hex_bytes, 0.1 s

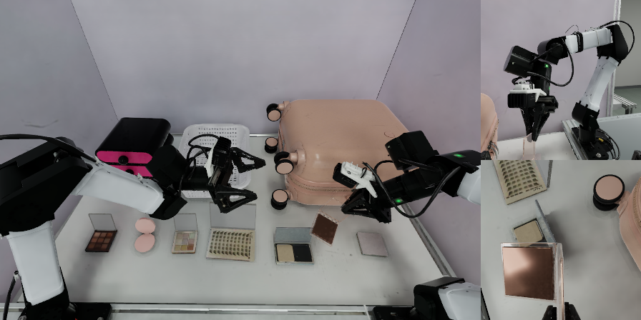R 262 492 371, -60 77 21, 40 6 92, 4. L 32 374 361, 94 -24 -24, -24 0 -97, 91. Camera 682, 0 67 75, 100 0 0

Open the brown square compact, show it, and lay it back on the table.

7B081B8478787477B2FFF800800800800800800000
